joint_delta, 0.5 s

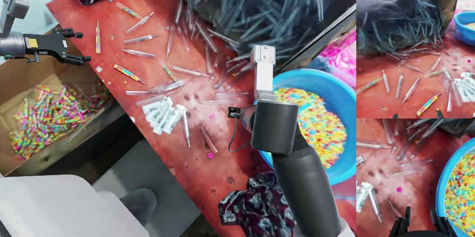R joints 65 28 -71 -98 139 63 -79, 435 -14 160, 25 15 -96, 61 -79 4, 35. L joints 46 16 -58 -120 -13 26 -70, 252 417 158, 74 -33 -59, -39 -92 2, 70. Camera 212 0 763, 15 15 -98, 72 -69 1

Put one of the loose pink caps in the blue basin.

R673330207715463556811495
